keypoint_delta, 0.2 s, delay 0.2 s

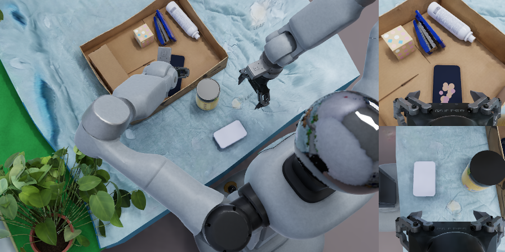R 194 1322 496, -22 97 -13, -50 0 87, 101. L -72 1379 628, 6 86 50, 99 0 -12, 102. Camera 1443, 0 96 28, 100 0 0

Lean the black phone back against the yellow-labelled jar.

R500500500498500504502500496 L506508502
